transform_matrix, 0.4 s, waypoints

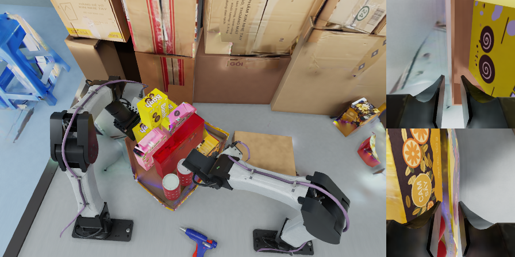R 206 -32 77, 53 -4 -85, -58 -75 -33, 23. L 345 268 59, -4 -40 -92, -60 -73 34, 22. Camera -98 15 901, 51 1 -86, 6 -100 3
right matrix: 0.620 -0.580 0.528 0.206 -0.666 -0.745 -0.037 -0.032 0.415 -0.329 -0.848 0.077; gripper: 0.023
left matrix: 0.802 -0.595 -0.044 0.345 -0.560 -0.726 -0.399 0.268 0.206 0.345 -0.916 0.059; gripper: 0.022

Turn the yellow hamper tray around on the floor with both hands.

right matrix: 0.660 -0.534 0.529 0.191 -0.595 -0.801 -0.067 -0.052 0.459 -0.271 -0.846 0.106
left matrix: 0.800 -0.600 -0.032 0.357 -0.560 -0.726 -0.400 0.283 0.216 0.338 -0.916 0.098; gripper: 0.025
